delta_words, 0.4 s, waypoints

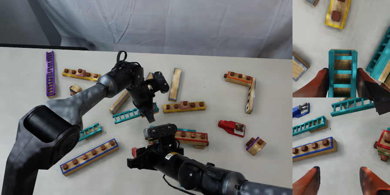R -7 632 240, -51 69 51, 86 38 35, 44. L 7 687 410, 24 97 8, 34 -1 -94, 31. Camera 758, 0 83 55, 100 0 0

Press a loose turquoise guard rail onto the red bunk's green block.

R right 35 up 30 away 37 tipnear 23 cw 19 tipleft 13 open 1 L left 1 up 5 away 2 tipaway 1 close 31
